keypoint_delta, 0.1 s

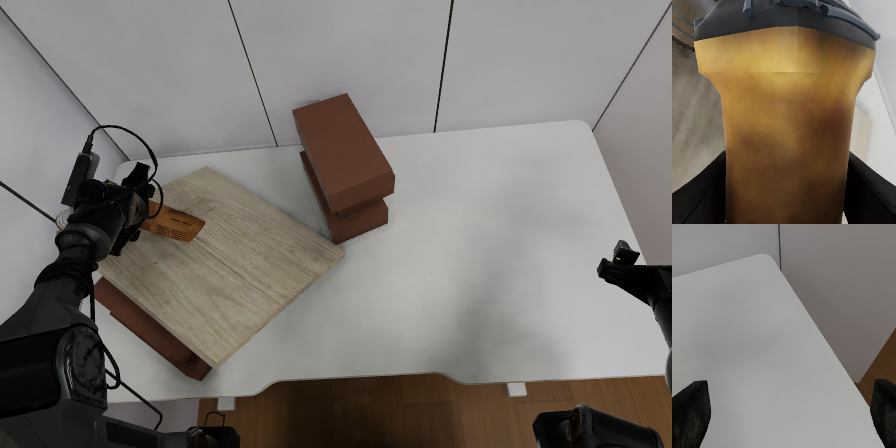R 391 591 239, 30 56 77, 93 0 -37, 85. L -445 656 401, -35 83 44, 32 -34 89, 55. Camera 859, -9 88 47, 99 10 0

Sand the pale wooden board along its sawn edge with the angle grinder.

R500500500504500498496500501 L497512494486517459513489530
